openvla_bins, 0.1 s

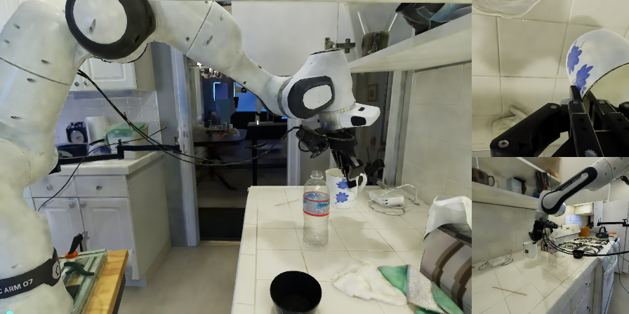R 310 68 685, 32 89 34, -5 -34 94, 8. Camera 371, -4 -98 -22

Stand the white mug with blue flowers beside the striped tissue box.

129 131 117 128 124 127 1
